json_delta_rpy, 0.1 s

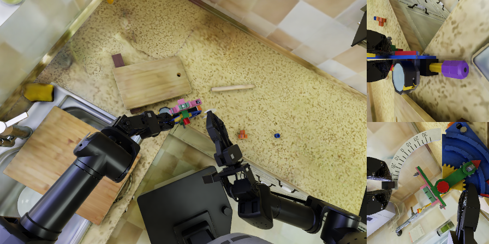R 428 -138 209, 100 3 0, -2 79 61, 14. L 480 -29 84, 2 -70 -71, 100 2 0, 6. Camera 363 79 799, 13 -20 -97, -36 -92 14

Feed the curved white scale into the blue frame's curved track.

{"right": {"position": {"x": 0.8, "y": 1.0, "z": 0.0}, "rotation": {"roll": -0.2, "pitch": -0.4, "yaw": -0.3}, "grip": 0.00}, "left": {"grip": 0.00}}
